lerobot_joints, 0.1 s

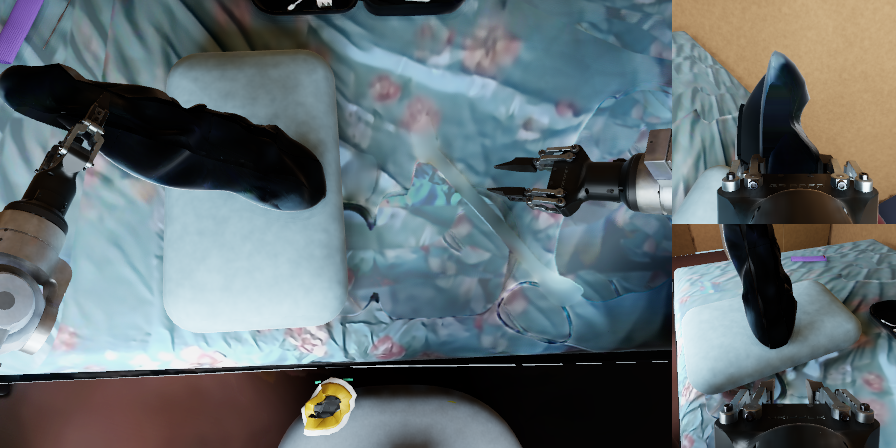R joints -106 -29 60 111 82 -8 -27, 465 -109 351, 28 71 -64, 93 -37 1, 34. L joints 16 13 31 -111 -140 -3 2, 555 437 428, 94 -17 -29, 9 -71 70, 52. Camera 200 130 1092, 27 -1 -96, -3 -100 0
{"right_j1.pos": -106.2, "right_j2.pos": -29.0, "right_j3.pos": 59.6, "right_j4.pos": 111.5, "right_j5.pos": 81.6, "right_j6.pos": -8.3, "right_j7.pos": -27.0, "right_grip.pos": 33, "left_j1.pos": 16.1, "left_j2.pos": 12.6, "left_j3.pos": 31.3, "left_j4.pos": -111.4, "left_j5.pos": -139.9, "left_j6.pos": -2.9, "left_j7.pos": 2.2, "left_grip.pos": 50}

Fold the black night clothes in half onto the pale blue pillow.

{"right_j1.pos": -109.4, "right_j2.pos": -33.3, "right_j3.pos": 62.4, "right_j4.pos": 112.0, "right_j5.pos": 85.5, "right_j6.pos": -7.5, "right_j7.pos": -22.4, "right_grip.pos": 23, "left_j1.pos": 17.5, "left_j2.pos": 11.4, "left_j3.pos": 34.8, "left_j4.pos": -106.4, "left_j5.pos": -142.4, "left_j6.pos": -2.0, "left_j7.pos": 9.8, "left_grip.pos": 13}
